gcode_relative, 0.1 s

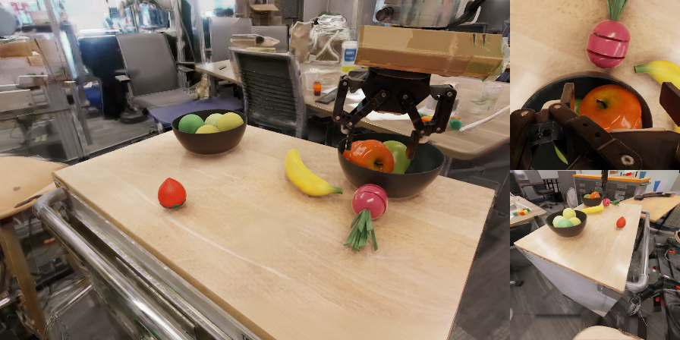R 639 -260 96, 0 7 -100, -39 92 7, 81. Camera 207 -385 292, 68 57 -47, 63 -78 -3

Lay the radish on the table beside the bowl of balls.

G91 G1 X-2.6 Y-1.3 Z0.4 A-0.4 B-0.1 C-0.7 S80.8
